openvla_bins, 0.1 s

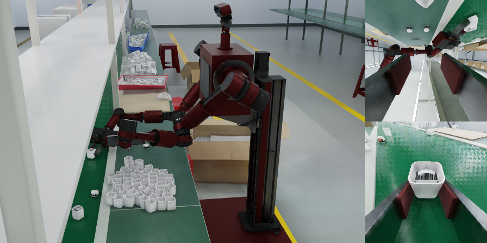R -449 157 2036, -36 71 -60, -91 -14 39, 34. L -257 74 1852, -12 -4 99, -99 7 -11, 44. Base. Camera 868, 0 -94 -34

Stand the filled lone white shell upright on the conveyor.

128 130 129 128 128 128 0 128 128 128 128 128 128 123 128 128 128
